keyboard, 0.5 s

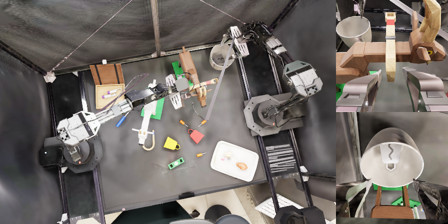R 287 1202 484, -39 91 -15, 36 0 -93, 71. L 106 1150 281, 75 63 21, 28 0 -96, 33. Camera 1346, 1 99 15, 100 -1 0

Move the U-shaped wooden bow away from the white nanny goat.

L> a17 r12 s6
